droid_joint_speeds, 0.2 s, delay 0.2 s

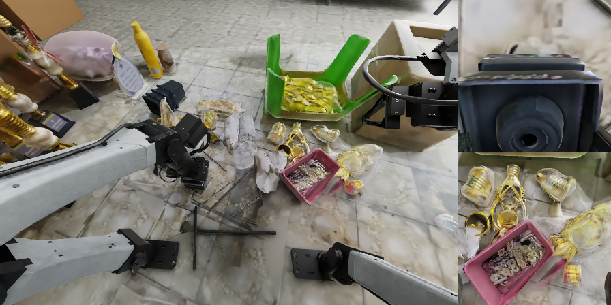R joints -13 77 99 -83 -7 -11, 281 -315 305, 49 0 -87, -1 -100 -1, 98. L joints -29 85 56 -54 -2 -24, 236 147 66, 10 -2 -99, -8 -100 1, 75. Camera 53 4 541, 50 5 -87, 5 -100 -2

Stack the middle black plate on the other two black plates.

[0.00, 0.00, 0.00, 0.00, 0.00, 0.00, 0.00, -0.01, 0.00, 0.00, 0.01, -0.02, -0.01, 0.30]
